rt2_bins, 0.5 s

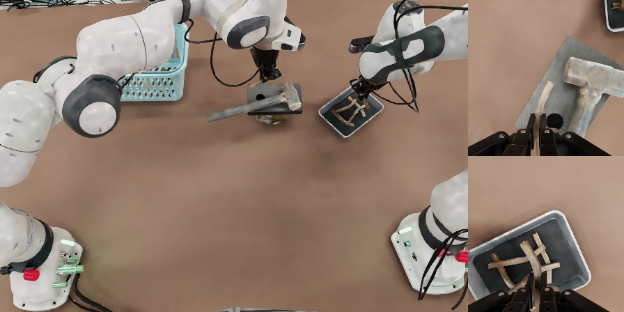R 448 -431 86, -1 -1 -100, 19 -98 1, 9. L 480 -106 155, 5 -4 -100, -87 -49 -2, 9. Camera -245 9 1071, 45 -1 -89, -4 -100 -1

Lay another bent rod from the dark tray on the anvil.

0 128 128 128 128 128 128 255 128 128 128 128 128 128 255
